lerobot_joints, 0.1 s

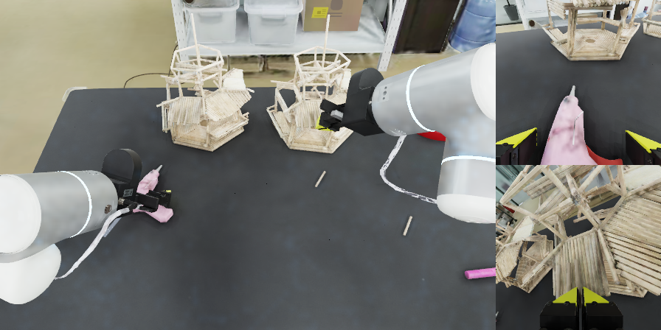R joints -23 -55 25 102 -114 66 90, 721 -98 112, 54 49 -69, 7 -84 -54, 3. L joints -11 -53 45 106 47 116 -10, 627 265 16, 66 -25 -71, -34 -94 1, 84. Camera 94 41 690, 67 2 -74, 0 -100 -2
{"right_j1.pos": -23.0, "right_j2.pos": -54.9, "right_j3.pos": 25.0, "right_j4.pos": 101.8, "right_j5.pos": -114.4, "right_j6.pos": 66.0, "right_j7.pos": 89.8, "right_grip.pos": 4, "left_j1.pos": -11.2, "left_j2.pos": -52.9, "left_j3.pos": 45.5, "left_j4.pos": 105.8, "left_j5.pos": 47.0, "left_j6.pos": 116.1, "left_j7.pos": -10.1, "left_grip.pos": 99}

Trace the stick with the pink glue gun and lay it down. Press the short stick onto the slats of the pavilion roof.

{"right_j1.pos": -22.9, "right_j2.pos": -54.9, "right_j3.pos": 25.0, "right_j4.pos": 101.8, "right_j5.pos": -114.5, "right_j6.pos": 65.9, "right_j7.pos": 90.0, "right_grip.pos": 21, "left_j1.pos": -11.2, "left_j2.pos": -52.9, "left_j3.pos": 45.5, "left_j4.pos": 105.8, "left_j5.pos": 47.0, "left_j6.pos": 116.1, "left_j7.pos": -10.1, "left_grip.pos": 100}
